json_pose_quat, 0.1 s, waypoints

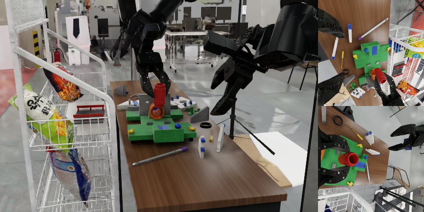R 467 -23 150, -11 75 -65, 99 17 2, 39. L 357 153 162, 31 -56 -77, -28 -82 49, 92. Camera 698 1046 438, -20 -94 -29, -98 21 0
{"right": {"position": [0.467, -0.023, 0.150], "rotation": [0.312, -0.583, -0.698, -0.276], "gripper": 0.039}, "left": {"position": [0.357, 0.153, 0.162], "rotation": [0.282, 0.935, -0.093, 0.192], "gripper": 0.092}}

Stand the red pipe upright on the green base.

{"right": {"position": [0.464, -0.005, 0.120], "rotation": [0.329, -0.581, -0.687, -0.286], "gripper": 0.020}, "left": {"position": [0.357, 0.152, 0.162], "rotation": [0.278, 0.937, -0.091, 0.192]}}
